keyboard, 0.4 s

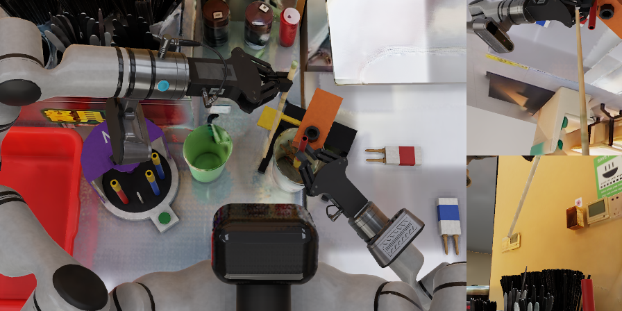R 122 1002 352, -69 -25 68, 71 1 71, 11. L 64 724 351, 91 40 14, -24 22 95, 4. Camera 1220, 0 95 33, 100 0 0

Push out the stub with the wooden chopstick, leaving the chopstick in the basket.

R> a8 r38 s6 k2 q4 j1 x11 L> a40 f22 s1 k5 q1 j6 x4
